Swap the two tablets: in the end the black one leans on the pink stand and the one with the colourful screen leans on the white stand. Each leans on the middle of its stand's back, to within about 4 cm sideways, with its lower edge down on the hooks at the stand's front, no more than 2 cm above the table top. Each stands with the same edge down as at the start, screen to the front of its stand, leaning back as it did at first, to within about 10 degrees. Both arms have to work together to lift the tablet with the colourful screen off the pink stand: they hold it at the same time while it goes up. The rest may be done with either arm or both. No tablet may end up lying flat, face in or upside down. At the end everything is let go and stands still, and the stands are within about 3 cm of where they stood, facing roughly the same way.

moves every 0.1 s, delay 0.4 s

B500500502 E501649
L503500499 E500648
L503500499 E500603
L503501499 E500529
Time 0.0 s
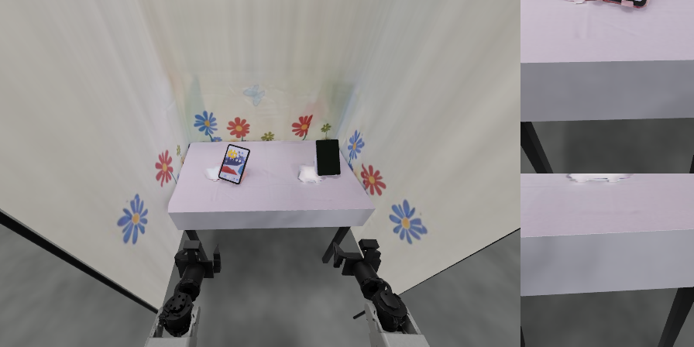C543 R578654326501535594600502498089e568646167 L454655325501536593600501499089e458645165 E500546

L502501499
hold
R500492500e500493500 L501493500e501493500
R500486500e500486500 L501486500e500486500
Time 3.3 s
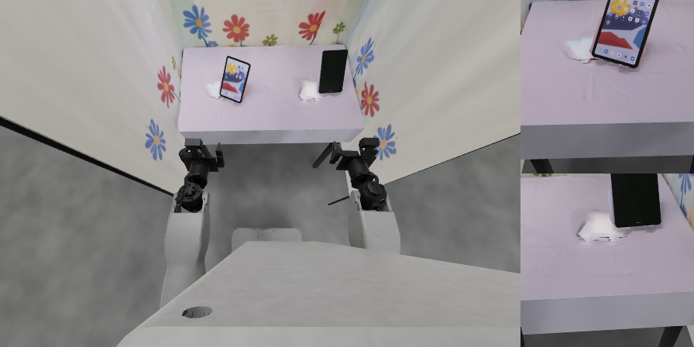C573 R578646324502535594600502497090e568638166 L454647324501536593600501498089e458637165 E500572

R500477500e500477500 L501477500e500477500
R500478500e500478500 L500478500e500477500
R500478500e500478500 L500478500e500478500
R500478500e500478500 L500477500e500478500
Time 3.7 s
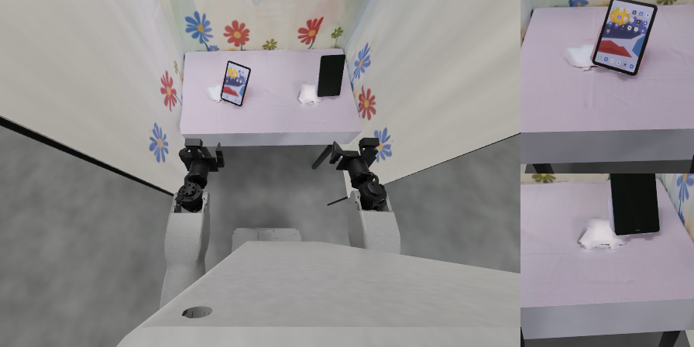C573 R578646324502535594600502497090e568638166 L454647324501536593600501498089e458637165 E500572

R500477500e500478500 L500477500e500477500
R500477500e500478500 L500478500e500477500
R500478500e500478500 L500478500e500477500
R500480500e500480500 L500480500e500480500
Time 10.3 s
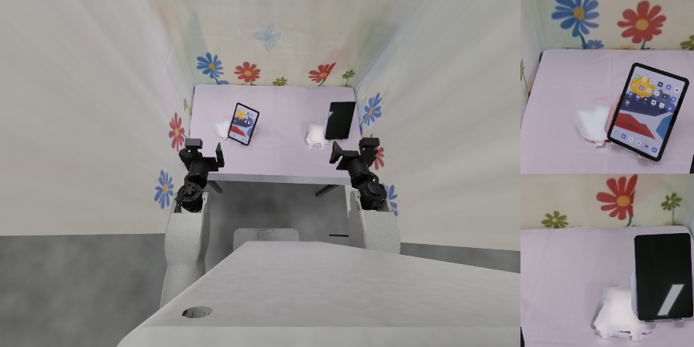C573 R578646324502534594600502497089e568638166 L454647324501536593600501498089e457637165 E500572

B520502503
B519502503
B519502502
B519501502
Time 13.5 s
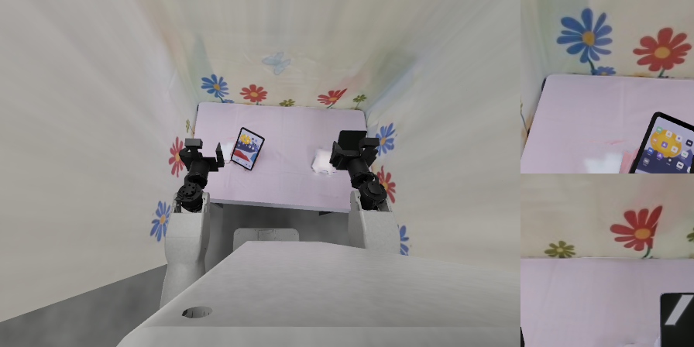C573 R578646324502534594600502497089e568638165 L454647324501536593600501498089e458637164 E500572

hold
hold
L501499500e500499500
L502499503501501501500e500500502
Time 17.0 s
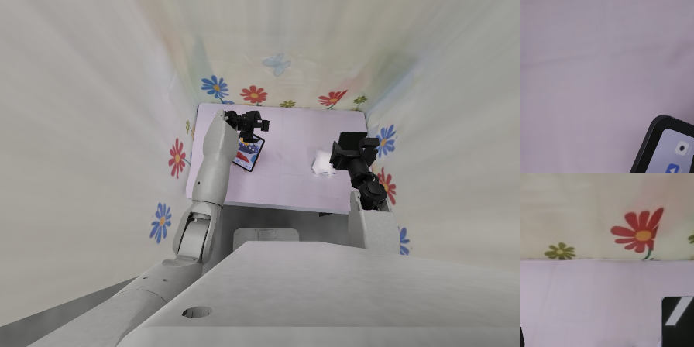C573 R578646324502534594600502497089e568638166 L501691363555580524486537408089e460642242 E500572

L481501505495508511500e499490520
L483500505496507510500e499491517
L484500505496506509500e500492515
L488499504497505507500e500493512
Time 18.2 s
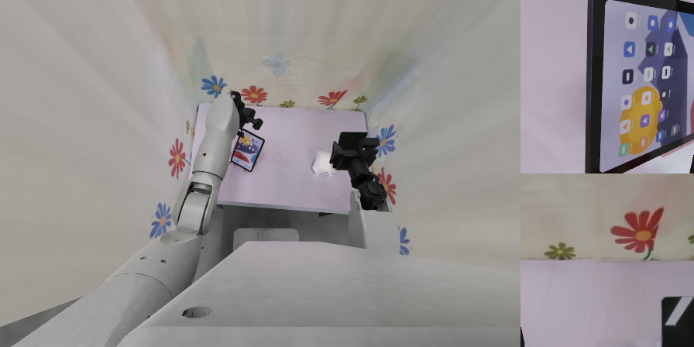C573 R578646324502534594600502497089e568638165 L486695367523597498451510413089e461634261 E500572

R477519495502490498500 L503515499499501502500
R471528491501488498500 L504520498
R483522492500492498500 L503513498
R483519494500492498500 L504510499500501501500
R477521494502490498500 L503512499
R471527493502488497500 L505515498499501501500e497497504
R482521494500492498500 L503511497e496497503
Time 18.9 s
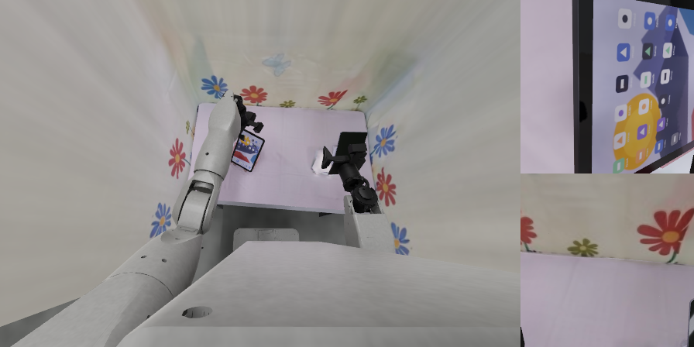C573 R570652323492532594600501509089e572637163 L486702366520598496450507413089e461634262 E500572

R482519495500491498500 L500508499
R477520495502489498500 L496509499500499501500
R472527494502487497500 L498510498
R483518497501492498500 L499508497500500501500
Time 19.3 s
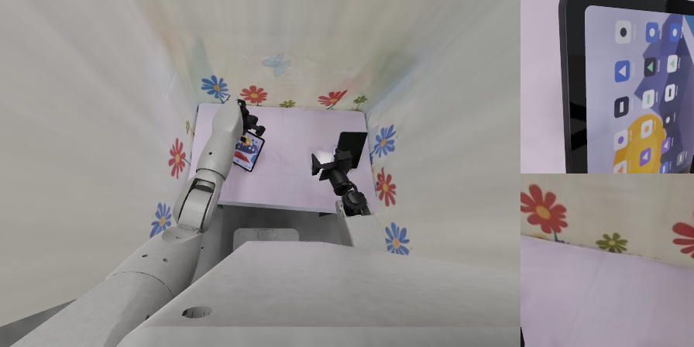C573 R561660321480530593598498522089e577636162 L489707365519598495448506415089e461633262 E500572

R483515498502492498500 L500506496
R477518498503489498500 L500505496500501501500
R471526496502487497500 L499507495
R474526497502488497500 L499506492
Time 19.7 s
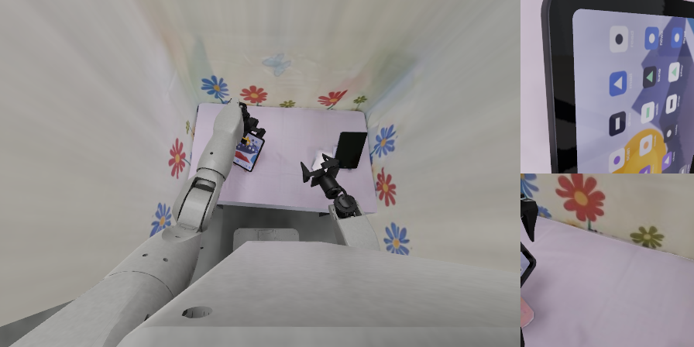C573 R552669318467529590593496535089e581636163 L488710365518598495448505414089e461633263 E500572

R474523498502488497500 L498503491
R476521498502489497500 L498502491
R476521499502490498500 L495496491
R474522499502489498500 L493492488
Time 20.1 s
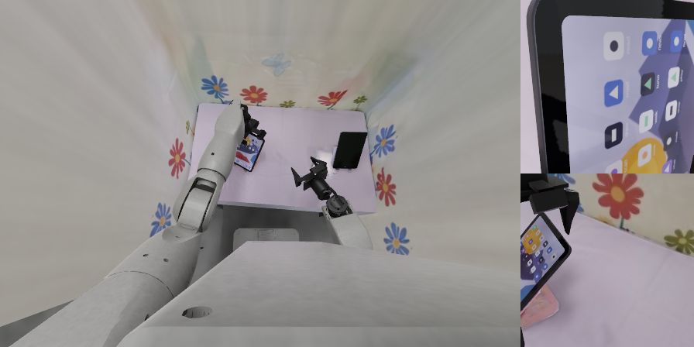C573 R542677317455527585587492548089e585637166 L489712364517598495448505415089e461633262 E500572

R476520500502490498500 L492493488
R477519501502491498500 L490492485
R475520501502490498500 L488488483
R479516500502492498500 L488491484
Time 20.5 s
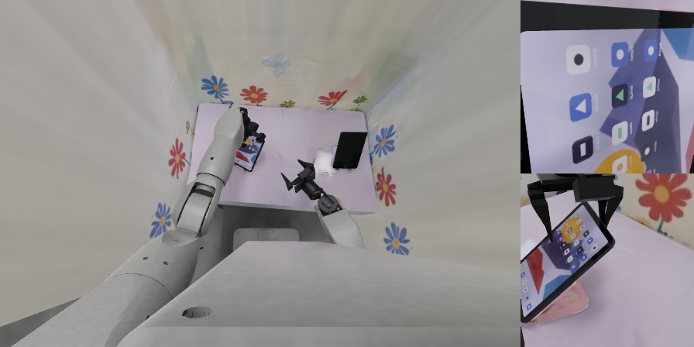C573 R531686316443526578578488561089e587639172 L488712360516599495447504415089e460635259 E500572

R479516501502492498494 L487493484e484504485
R475518501502491498494 L487490483e482504485
R480515501501494499500 L486494486
R481511504501495499500 L488495487500499501490
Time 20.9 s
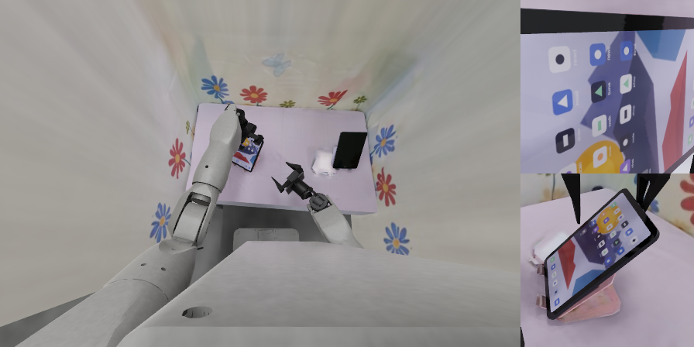C573 R521694315434526570569485571089e587641179 L485708356517598496447506416089e456638253 E500572

R475514503502493499500 L490491486501499499490
R470519501501492499500 L488491481502500499480
R470515504501494499500 L487492482503500498486
R472512505501495499494 L488493482503500498479e477503476
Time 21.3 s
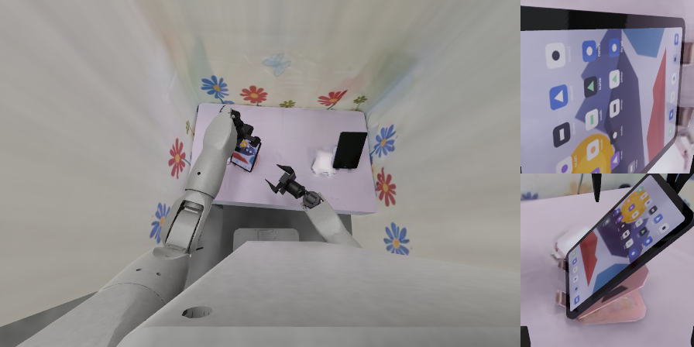C573 R514700315428526564561482577083e586643186 L482704352518598496447506415087e451640247 E500572

R473511504501496500494 L488494482503499498487e476501477
R475509504501497500495 L484494482503500500480
R475508503 L486495481502500500487
R475506506501500500494 L489496481502500499481
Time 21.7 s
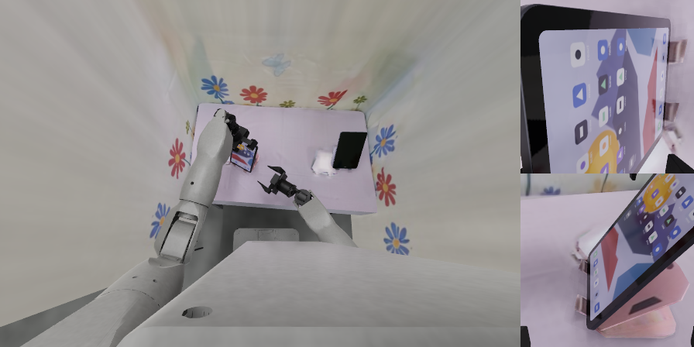C573 R503708315423527558554480582082e581645193 L479699347520598501448512416061e447642240 E500572

R475506509500500500495 L489497482502499498488
R476505513500500500491 L488500479503500498481
R477503517501500500494 L486502477503500498487e477497473
R480502518501500501488 L486503477502500499489e477496475
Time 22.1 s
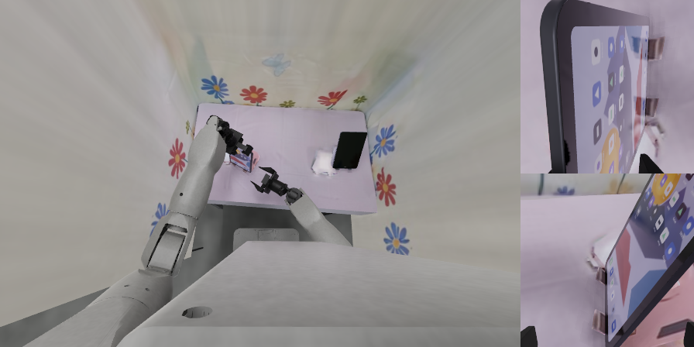C573 R494712317421527555551479583074e576646199 L475697340522597505448516416033e440643232 E500572

R482501516500500501491 L483503480
R487501512500500500484 L490501488501500500493
R491500508501500500490 L497500495501500499494
R496500503500499500468 L499499498501499500495
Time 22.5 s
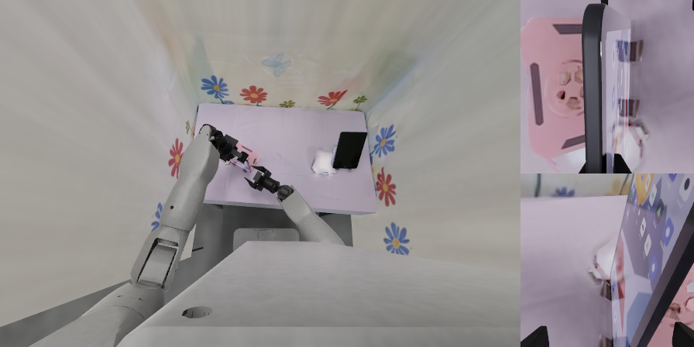C573 R486715321421527555551479583062e569647205 L471697333525596508449521417009e434643223 E500572

R498500500500499500474 L500499500501499500495
R499500499500500500486
hold
hold
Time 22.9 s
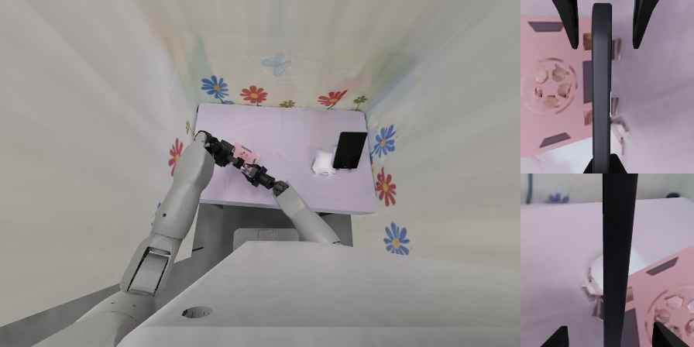C573 R482716326421526555551479583037e565647210 L468698329525596509448521417006e430643218 E500572

hold
R499500499500500500484
R499499499500500500484
R499499500500500500495
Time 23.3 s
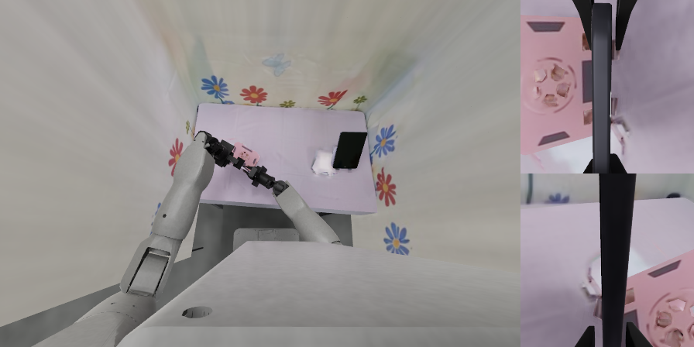C573 R482716326421526555551479583016e565647210 L468698329525596509448521417006e430643218 E500572

R499499500500500500495
R499498500500500500495
hold
hold
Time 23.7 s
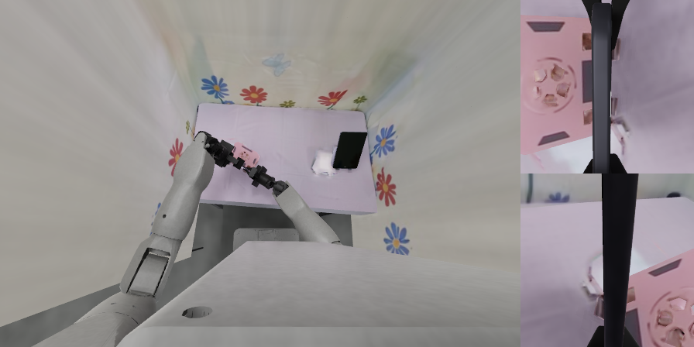C573 R482716326421526555551479583006e565647210 L468698329525596510449522417006e430643218 E500572

R499498500 L499498500
R499497499 L499497500
R498494498501500499495 L499495498
R497491497 L497492495501500499495
R496485495503500499495e508499493 L496488492502501499495
R496483494503500499495e510499491 L495485491503501498495
R496480492504499498495 L495482489503501498495
R496478491505500498495 L494480488504501498495
R494475489505500498495 L493477485504501498495
R493474487505500498495 L492476483504501498495
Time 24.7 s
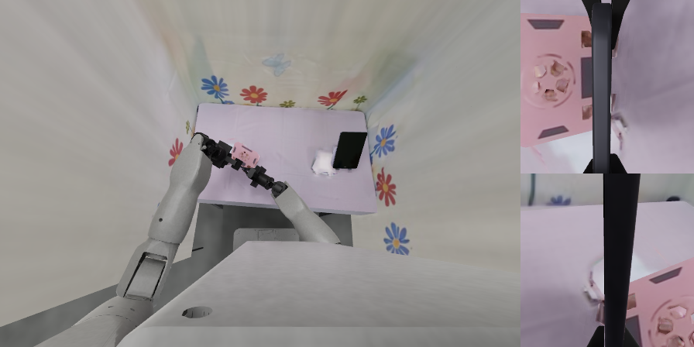C573 R480713324421527556551476583006e566647208 L466695327526596512449524417006e428642215 E500572

R496483491503500499495 L495485489503501498495e487494486
R500492497 L500494495
R502498499 L502497499
R502497501 L501497501
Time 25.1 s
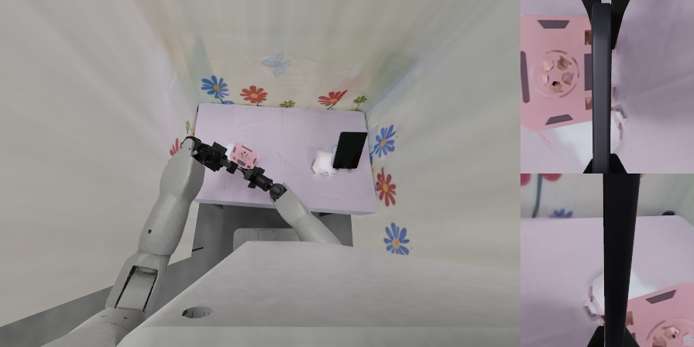C573 R478705321422526557550470581006e569647203 L463688323530594517450531419006e424641208 E500572

R502497501 L501497501
R501496501 L501497501
R501497501 L500497501
R501497501 L500498501
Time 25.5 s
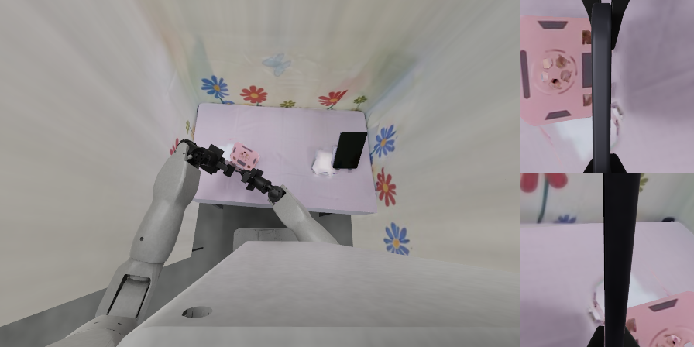C573 R477703319423526558549468581006e569647200 L462686320531593519450532419006e421640204 E500572

R500497501
R500497500
R499497500
R500497500
R500498500
R499498500
R499498500
hold
R501499500500500500515
R501498500500500500515
R501499499500500499532
R503505498499500498522
R508501493499500498535 L501498499
R512498488499500498525 L501498499
R521494482499500498534
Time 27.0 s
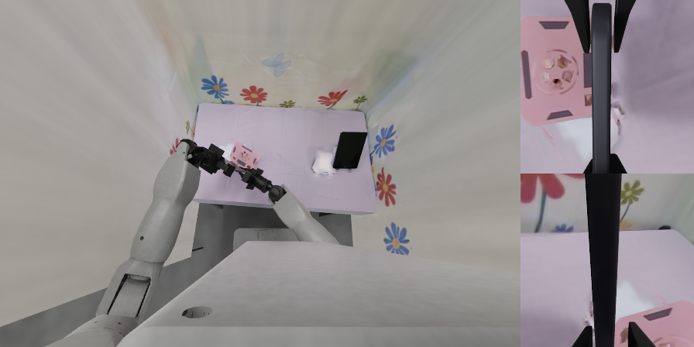C573 R477701319422524558550468580023e570647200 L462686320531593519450532420006e421640205 E500572

R527494478498500498523
R532492482498501498519 L501498499500499500495
R531492486499501498508 L501498498
R531490491 L505499492499494501495
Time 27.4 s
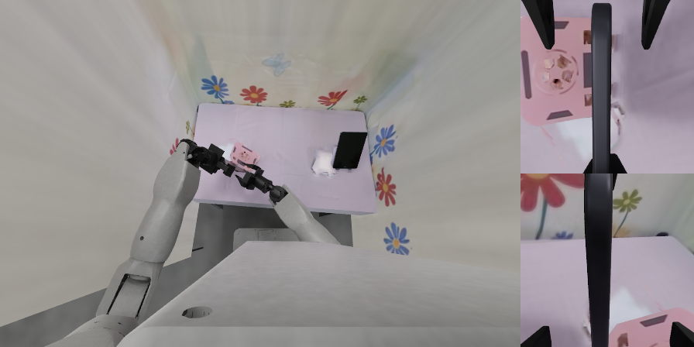C573 R478697317421522557549467581066e572646198 L462686320531593519450532420006e421640205 E500572

R533489494 L508500486498490501495
R536489496 L514500480498487500495
R537489497 L516502475497485500495
R526495496 L510501483498489500495
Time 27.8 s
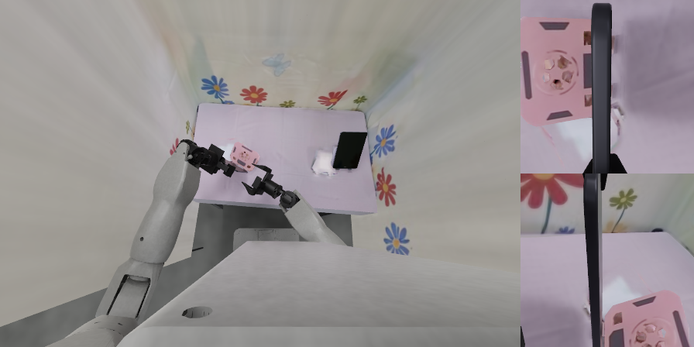C573 R488692311421523557549467581089e581645189 L463685320530593519452532419006e422640203 E500572

R525494496 L511500482498489500495
R530491496 L512499480499484500495
R524492497 L510499482499488500495
R527495497 L514502478498488498495
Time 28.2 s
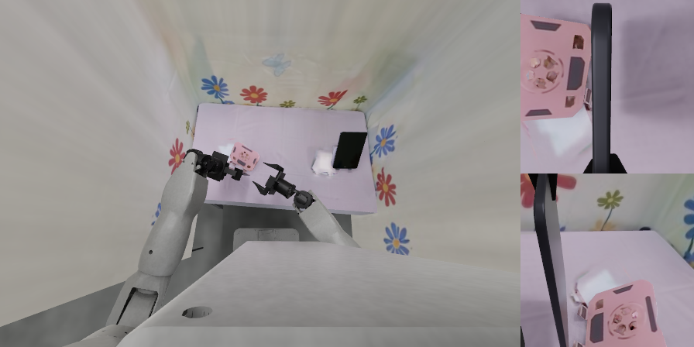C573 R501685310422523558549467580089e590642185 L467686312525594521466529410006e428641196 E500572

R530493496 L511502477497484500495
R529490496 L510500478498483501495
R529494497 L514502477498484499495
R520498497 L510505477497484499495
